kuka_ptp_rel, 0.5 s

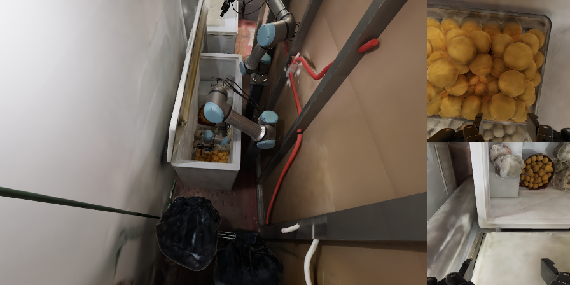R joints 24 -115 102 -91 -63 -62, 377 -522 1058, 50 -1 -87, 1 100 -1, 88. L joints 83 -34 130 -194 -92 77, 457 363 393, 13 -6 -99, 99 11 13, 58. Camera 330 1027 1851, 3 -45 -89, -100 -7 0

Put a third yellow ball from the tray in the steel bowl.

L: PTP_REL {A1 -0.25, A2 5.09, A3 -2.47, A4 -3.02, A5 -0.25, A6 -0.30}
L: GRIP(58.3)
